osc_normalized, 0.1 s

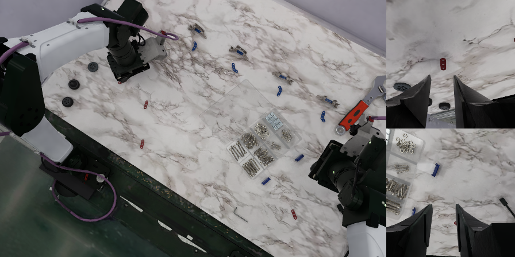R 330 -273 124, 46 5 -89, 10 -100 0, 30. L 296 334 39, 0 0 -100, -59 -81 0, 29. Camera 149 -12 770, 15 10 -98, 52 -85 -1

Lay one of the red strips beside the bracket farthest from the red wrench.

[0.000, 0.000, 0.000, 0.000, 0.000, 0.000, 0.32, -0.002, 0.000, -0.021, 0.000, 0.000, 0.000, 0.32]
